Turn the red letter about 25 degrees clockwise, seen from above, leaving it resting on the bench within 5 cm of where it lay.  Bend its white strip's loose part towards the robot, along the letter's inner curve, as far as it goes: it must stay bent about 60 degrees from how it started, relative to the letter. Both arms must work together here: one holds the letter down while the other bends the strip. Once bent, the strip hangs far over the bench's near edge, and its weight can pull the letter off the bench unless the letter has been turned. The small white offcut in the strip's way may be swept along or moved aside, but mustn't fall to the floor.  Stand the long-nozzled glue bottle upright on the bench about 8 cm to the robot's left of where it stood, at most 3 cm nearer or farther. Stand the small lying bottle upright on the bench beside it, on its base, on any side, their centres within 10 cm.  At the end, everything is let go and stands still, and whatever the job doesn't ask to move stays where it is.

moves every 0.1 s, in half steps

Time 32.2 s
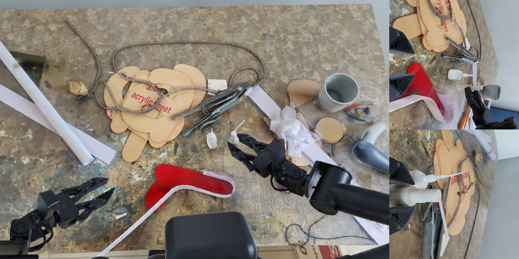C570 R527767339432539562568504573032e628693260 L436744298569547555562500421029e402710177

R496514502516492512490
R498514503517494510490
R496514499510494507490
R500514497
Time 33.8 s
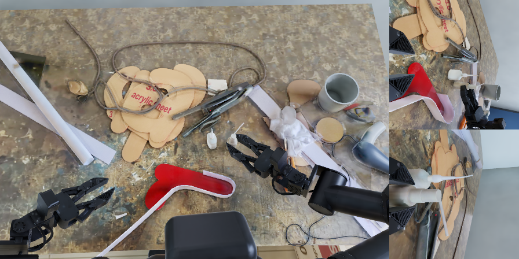C570 R526772341426526562564500577032e624701266 L436744298569547555562500421029e402710177

R498504499
R498504499502500501490
R498504499
R498502499
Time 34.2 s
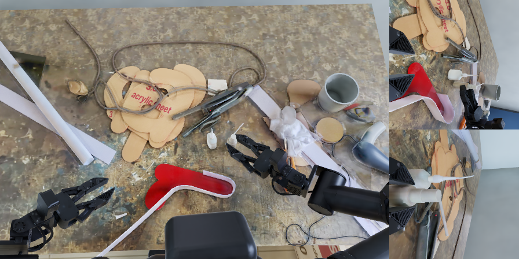C570 R526773341426525562564500577032e623702266 L436744298569547555562500421029e402710177

hold
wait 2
R498502499499500502531
R498502499499500502531
R500502500500500500528
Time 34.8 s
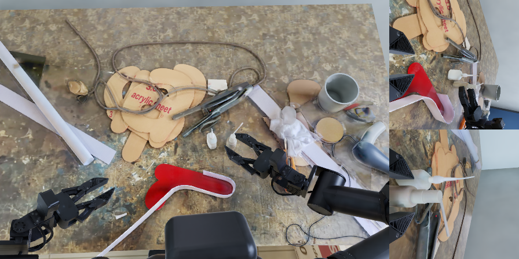C570 R526773341425525562564500577054e623702267 L436744298569547555562500421029e402710177

R502500501500500500513
hold
hold
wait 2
R520482483
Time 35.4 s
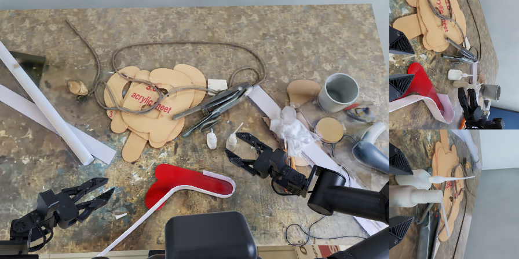C570 R526773341425525562564500577061e623702267 L436744298569547555562500421029e402710177

R540466467497500498500
R565452451495502494500
R572438444496502495500
R567442451496502495500
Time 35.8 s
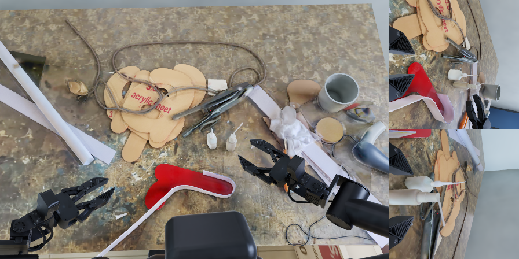C570 R538764330426530560563501577061e632692249 L436744298569547555562500421029e402710177

R556450460
R530468480
R512488497
hold
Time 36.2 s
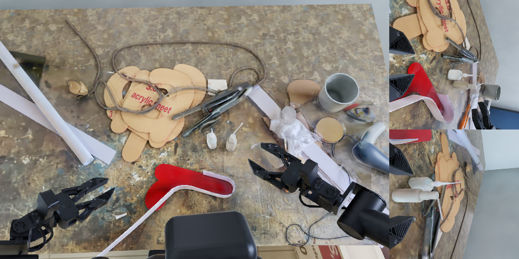C570 R543759326427530561564500577061e634688238 L436744298569547555562500421029e402710177

hold
hold
hold
hold
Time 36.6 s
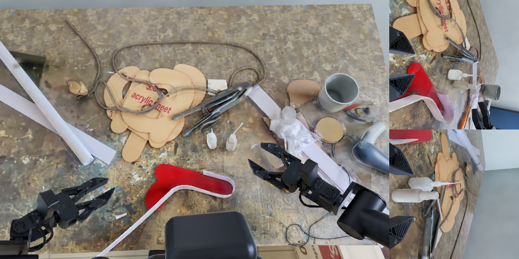C570 R543759326427530561564500577061e634688238 L436744298569547555562500421029e402710177

hold
hold
hold
hold
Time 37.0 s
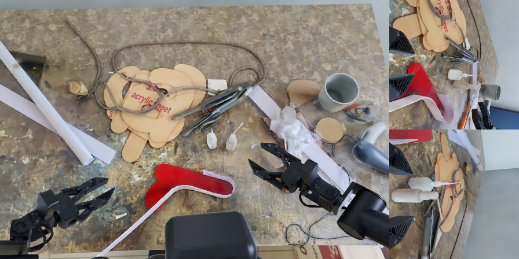C570 R543759326427530561564500577061e634688238 L436744298569547555562500421029e402710177

hold
hold
hold
hold
